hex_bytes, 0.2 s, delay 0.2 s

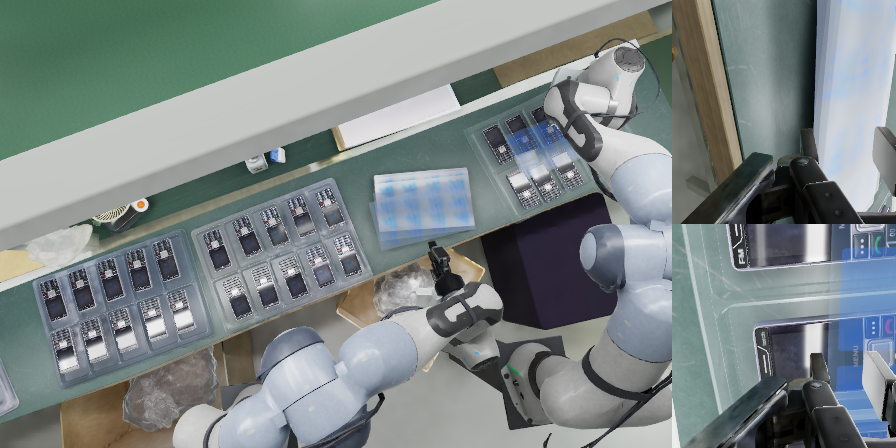R 638 1226 476, 0 100 0, 37 0 -93, 26. L 270 1197 87, -19 60 78, -14 -80 59, 38. Camera 1272, 0 99 13, 100 0 0

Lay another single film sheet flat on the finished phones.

7FB8126CB80080080085A80082C873800800800928
